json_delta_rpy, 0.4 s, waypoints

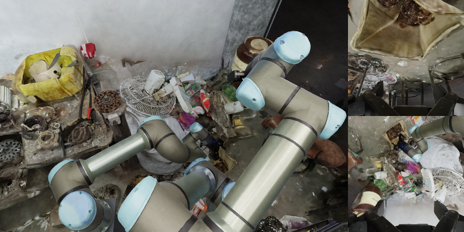R 375 -338 414, 48 2 -88, 0 100 2, 88. L 405 -417 -344, -34 -66 -67, 89 -45 0, 87. Camera -161 -45 1002, 56 -3 -83, -6 -100 0

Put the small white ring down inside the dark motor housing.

{"left": {"position": {"x": -15.6, "y": 9.5, "z": 39.1}, "rotation": {"roll": -0.1, "pitch": 0.0, "yaw": -0.1}, "grip": 1.00}}
